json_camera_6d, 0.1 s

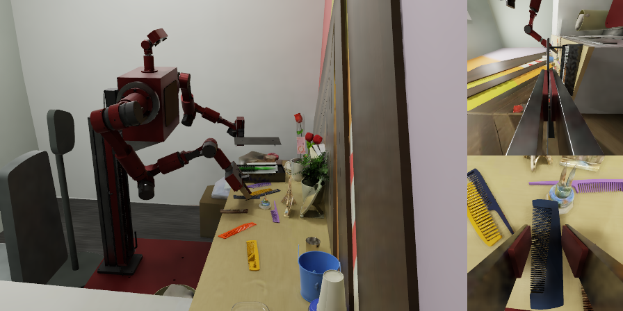R 65 175 1939, 58 77 26, -2 34 -94, 35. L 44 -107 2461, 3 35 -94, -1 94 35, 2. Camera 882, 0 -94 -34
{"right": {"position": [0.065, 0.175, 1.939], "rotation": [0.818, -0.534, -0.214, -0.025, 0.339, -0.941], "gripper": 0.035}, "left": {"position": [0.044, -0.107, 2.461], "rotation": [-0.999, 0.006, -0.034, -0.006, 0.936, 0.352], "gripper": 0.002}}

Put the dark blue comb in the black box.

{"right": {"position": [0.069, 0.146, 1.952], "rotation": [0.812, -0.543, -0.216, -0.019, 0.345, -0.938], "gripper": 0.022}, "left": {"position": [0.044, -0.107, 2.461], "rotation": [-0.999, 0.007, -0.034, -0.006, 0.936, 0.352], "gripper": 0.000}}
